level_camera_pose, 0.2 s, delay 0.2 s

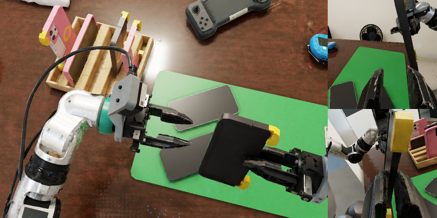R 134 490 88, -95 -2 30, 26 43 86, 7. L 32 511 133, 98 6 -20, -19 -5 -98, 33. Camera 705, 0 95 32, 100 0 0
R534623272405498530526543586007 L508628283598506480481495402033

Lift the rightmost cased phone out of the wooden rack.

R535623270404501529527539588000 L508624278596500471473461412034
